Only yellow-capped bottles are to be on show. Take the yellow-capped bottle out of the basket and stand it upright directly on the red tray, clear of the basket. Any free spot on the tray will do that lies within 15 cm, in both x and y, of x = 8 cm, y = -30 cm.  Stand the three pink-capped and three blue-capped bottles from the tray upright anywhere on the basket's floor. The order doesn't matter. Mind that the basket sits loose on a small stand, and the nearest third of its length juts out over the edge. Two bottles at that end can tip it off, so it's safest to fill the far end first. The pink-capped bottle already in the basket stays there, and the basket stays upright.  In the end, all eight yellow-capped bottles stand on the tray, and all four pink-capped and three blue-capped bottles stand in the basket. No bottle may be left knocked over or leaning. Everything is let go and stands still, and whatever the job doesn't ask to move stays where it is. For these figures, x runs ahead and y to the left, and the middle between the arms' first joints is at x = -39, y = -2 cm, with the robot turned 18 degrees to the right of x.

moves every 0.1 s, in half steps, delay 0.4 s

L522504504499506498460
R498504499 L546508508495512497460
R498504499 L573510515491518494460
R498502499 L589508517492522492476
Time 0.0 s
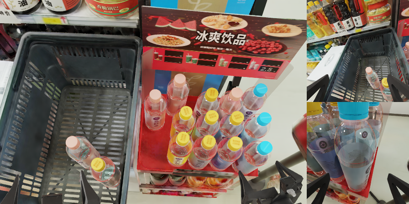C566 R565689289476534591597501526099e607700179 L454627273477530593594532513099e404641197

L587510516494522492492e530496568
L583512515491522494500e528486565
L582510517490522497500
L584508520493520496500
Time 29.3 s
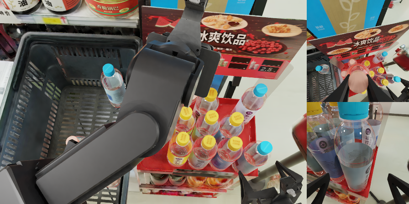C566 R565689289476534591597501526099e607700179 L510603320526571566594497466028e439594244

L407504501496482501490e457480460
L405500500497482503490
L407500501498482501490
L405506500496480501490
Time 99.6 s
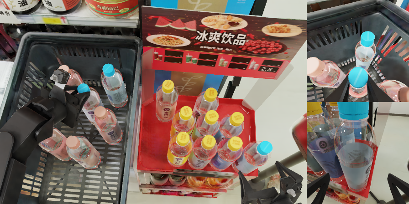C566 R565689289476534591597501526099e607700179 L454672333545555570585498448037e417634225

L498492501
L491476494
L487458486
L486430482502506501500
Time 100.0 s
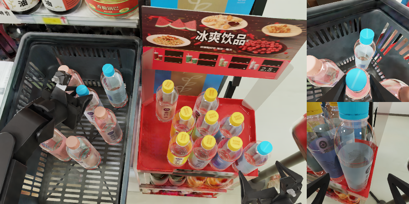C566 R565689289476534591597501526099e607700179 L454672333545555570585498447039e417634225

L480410482500510500500
L490380481501518502500
L500368475501522504500
L516390469498522506500
L531416467500522506500
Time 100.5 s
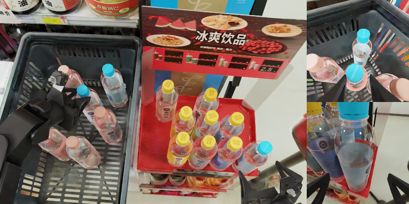C566 R565689289476534591597501526099e607700179 L453665329547558566583496444039e415630223

L551448464499522504500
L560466462497518503500
L564480461499518504500
L570484460501518504500
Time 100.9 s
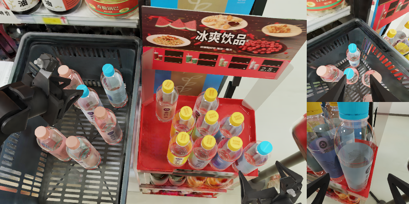C566 R565689289476534591597501526099e607700179 L457645324555562556572498431039e413621223

L568490462499516504500
L573492459497518503500
L576494462497518503500
L582492463499520504500
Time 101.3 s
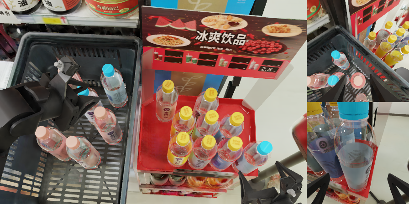C566 R565689289476534591597501526099e607700179 L468642317559565549564499424039e413620223

L590492465499522504500e521508524
L589490467499520504500e524508527
L587488469499518502500
L583496468499520504500
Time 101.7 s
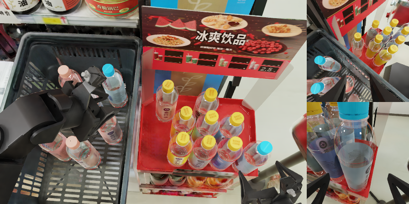C566 R565689289476534591597501526099e607700179 L480642311561568541557499418039e414620224

L584496470497520503500
L586498471497520503500
L588494473499520504500
L585492477499518504500
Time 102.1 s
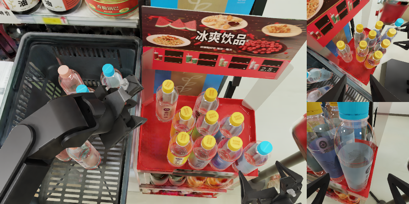C566 R565689289476534591597501526099e607700179 L494641306563570534548500412039e419621229

L584492479499518504500
L584492479499520504500
L584492480499518504500
L583492484499516504500
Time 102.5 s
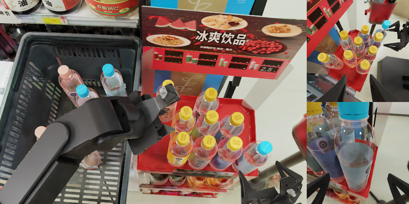C566 R565689289476534591597501526099e607700179 L509642302564573526538499408039e425620236

L579494490498516506500
L578496493498516506500
L577496497499516504500
L574502494497516505500
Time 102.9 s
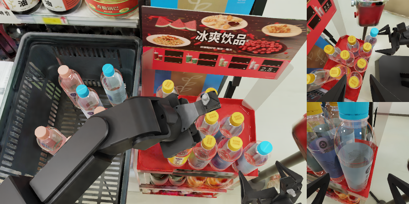C566 R565689289476534591597501526099e607700179 L525642298564575518526500404039e434619243

L571510498497514505500
L571520498498516506500
L562526500500514506500
L538520504500508506500
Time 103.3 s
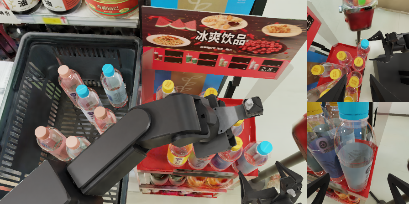C566 R565689289476534591597501526099e607700179 L540642296563577510515500401039e446618250

L526522505499506504500
L521528506499506504500
L524532502499506504500
L523528500499506504500
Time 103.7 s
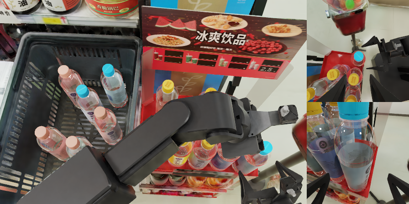C566 R565689289476534591597501526099e607700179 L552646295561579503504500400039e457617255

L512522501
L508520502498502501500
L506518500
L508522500497502503500
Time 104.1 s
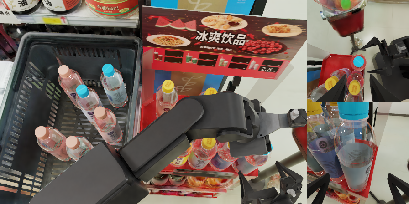C566 R565689289476534591597501526099e607700179 L556650295559581500499501400039e461617256

L511522499
L510520501499504502500
L509522498
L506516502
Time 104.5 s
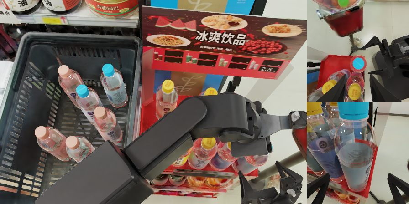C566 R565689289476534591597501526099e607700179 L557653295558581499498501400039e463618257

L504510499e508492502
L504506499e506490502
L500504500
L501494502
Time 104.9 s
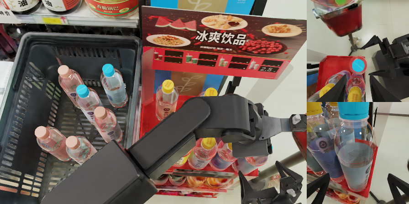C566 R565689289476534591597501526099e607700179 L558655295558582498496501400039e465619257

L501494502
L501496502
hold
hold
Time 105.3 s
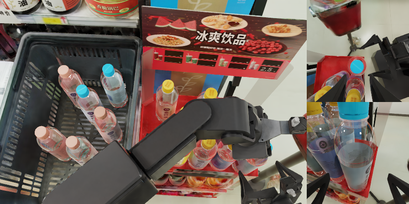C566 R565689289476534591597501526099e607700179 L558657295557582498495500400039e465619257

hold
hold
hold
hold
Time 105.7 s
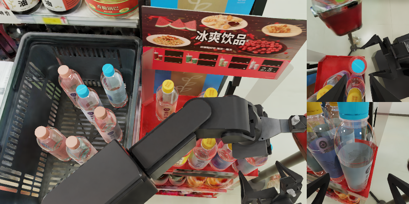C566 R565689289476534591597501526099e607700179 L558657295557582498496500400039e466619257

L508518500
L515538500
L517554498
L518560494
L509542496
L507526498
L504522501
L502520501
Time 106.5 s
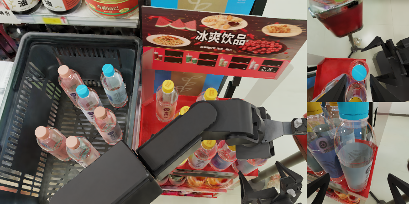C566 R565689289476534591597501526099e607700179 L562663296558582498496501400039e468621258

L501518496
L499512498
L499512498
L499512498
